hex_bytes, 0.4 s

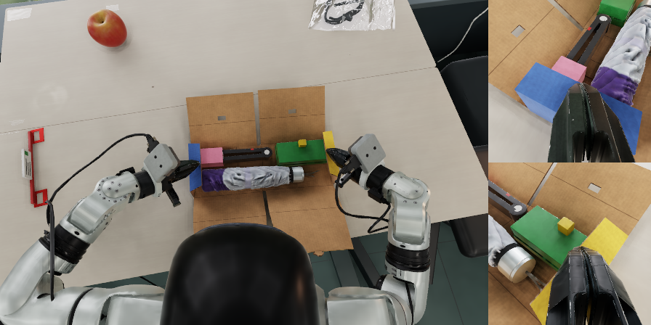R 185 584 213, -58 50 64, 74 -1 67, 0. L -105 589 188, 74 47 49, 55 0 -83, 0. Camera 671, 0 95 31, 100 0 0

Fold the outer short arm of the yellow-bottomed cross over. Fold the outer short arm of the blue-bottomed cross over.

7B07D984E800800800FFF7BD8148507F47D9800FFF
